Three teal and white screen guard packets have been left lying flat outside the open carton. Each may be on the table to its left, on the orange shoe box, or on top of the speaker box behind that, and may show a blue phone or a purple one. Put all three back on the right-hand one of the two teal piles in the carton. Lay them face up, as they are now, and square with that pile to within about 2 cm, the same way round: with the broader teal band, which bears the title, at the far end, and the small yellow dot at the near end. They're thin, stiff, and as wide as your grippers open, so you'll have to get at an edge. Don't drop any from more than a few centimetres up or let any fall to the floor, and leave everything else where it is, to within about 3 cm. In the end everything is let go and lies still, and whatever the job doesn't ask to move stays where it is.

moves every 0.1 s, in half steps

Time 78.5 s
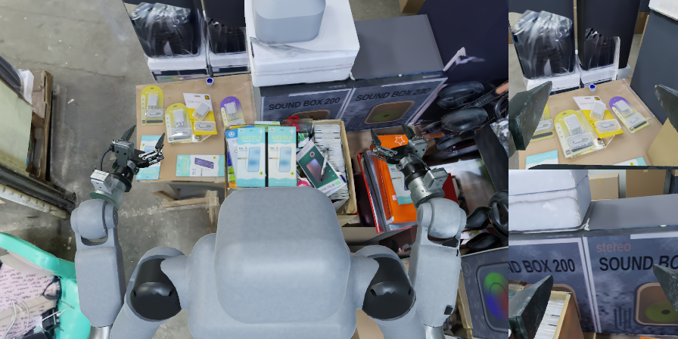C571 R591734363476527593597500525089e598746207 L424735361527527592596498472088e410744206

L488528497495502507486
L477556494489506513486
L469574491486506516489e448444484
L479550494491504509500e454448485
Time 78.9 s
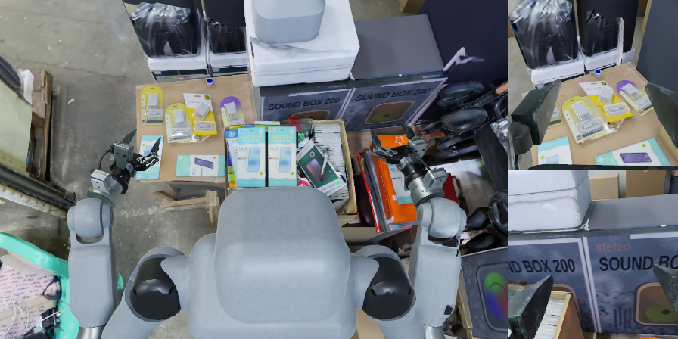C571 R591734363476527593597500525089e598746207 L420743360527534590595505469075e405739205

L481552492489504509484
L475564493487504511485
L469572491485506514489
L479548494491504509500e466460500
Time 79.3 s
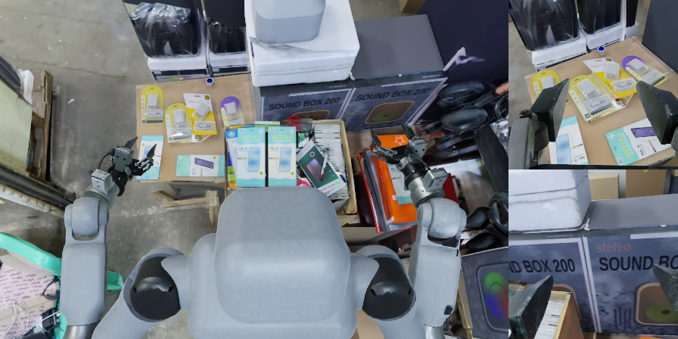C571 R591734363476527593597500525089e598746207 L415755359527543586593510465060e398732204

L479548494491504509485e464458502
L477566491487506513485
L469576489486506516489
L481548494491504509500
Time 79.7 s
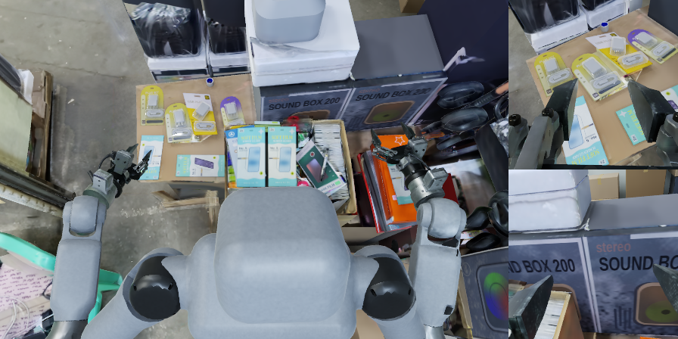C571 R591734363476527593597500525089e598746207 L410766357526552582591516461045e392725206

L481548494491504509485
L475560493487506513485e470470517
L469572489485506514489e466466520
L479548492491502509500
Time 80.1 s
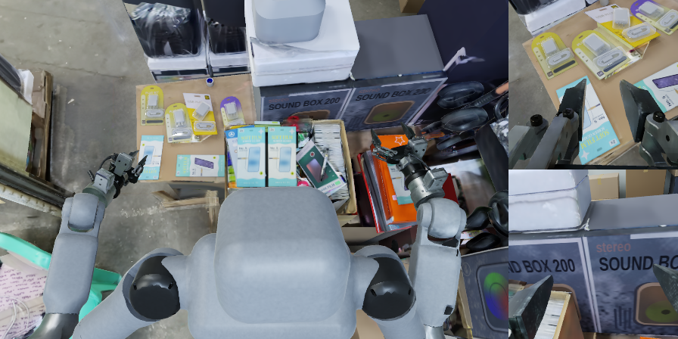C571 R591734363476527593597500525089e598746207 L406777356525559577588520456030e386720209

L479550492491502509485
L475562493487506513485
L469568491488506515490
L479544494491504511500
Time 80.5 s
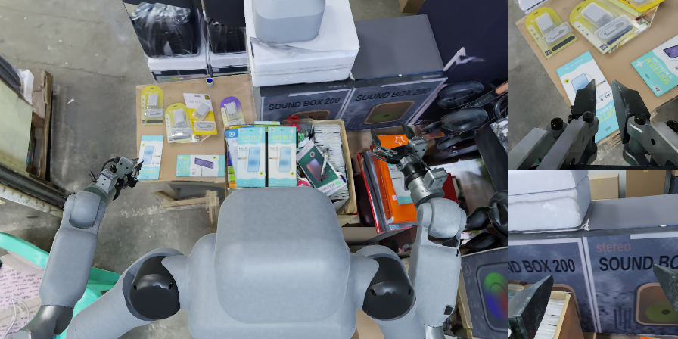C571 R591734363476527593597500525089e598746207 L401788355522567571584525451016e383717213

L483536496493502507484
L484534498495502507485
L483534496495502507492
L488528497495502507500
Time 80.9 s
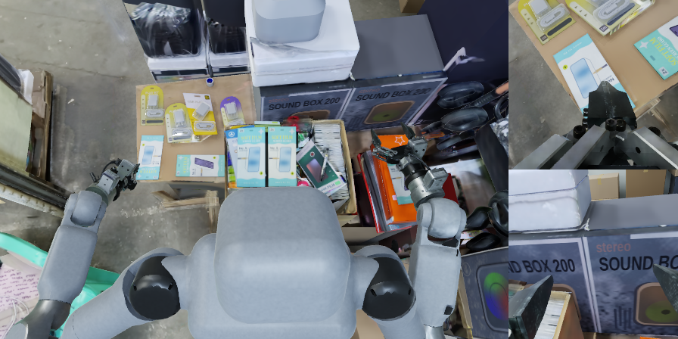C571 R591734363476527593597500525089e598746207 L399794354520570568582526449000e381716216

L490522501495502507500
L492518499496502504500
L490514499
L490516499498500504500
